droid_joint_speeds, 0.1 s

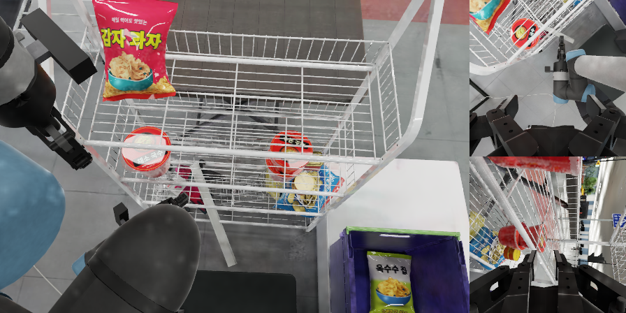R joints -121 -22 95 -129 -160 36, 363 169 -164, 71 -64 -29, 21 -19 96, 22. L joints -203 -116 116 -88 -89 18, 328 260 312, -2 3 -100, -66 -75 -1, 85. Camera 149 7 756, 36 3 -93, 7 -100 0

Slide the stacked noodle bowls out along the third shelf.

[-0.23, 0.43, 0.17, -1.34, -0.08, -0.77, 0.74, 0.00, 0.00, 0.00, 0.00, 0.00, 0.00, 0.00]
